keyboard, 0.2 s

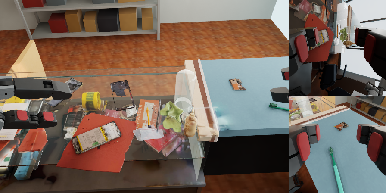R 454 583 633, -70 50 52, 60 -1 80, 106. L -269 516 487, 75 51 42, 55 -83 4, 106. Camera 676, -2 71 71, 100 3 0

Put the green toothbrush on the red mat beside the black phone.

R> d2 f1 s2 q1
